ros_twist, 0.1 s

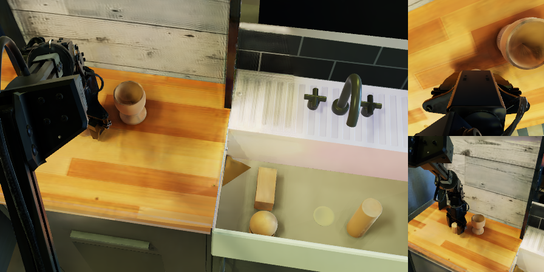R 363 153 108, 0 1 -100, -29 -96 -1, 44. Camera 3 -103 764, 49 10 -87, 20 -98 0

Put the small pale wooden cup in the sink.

twist: {linear: {x: 0.000, y: 0.000, z: 0.000}, angular: {x: 0.00, y: 0.00, z: 0.00}}
gripper: {position: 0.017}
